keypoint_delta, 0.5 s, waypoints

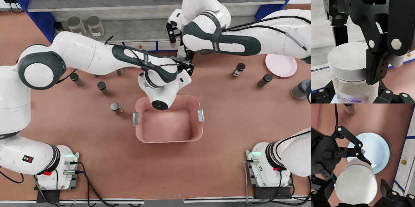R 137 806 565, 0 100 1, -22 -1 98, 86. L 139 860 567, 37 34 87, 92 0 -39, 71. Camera 1045, -1 94 35, 100 1 0

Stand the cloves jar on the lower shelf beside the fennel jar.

R499502501500500503501501495 L499500501462501515536501483
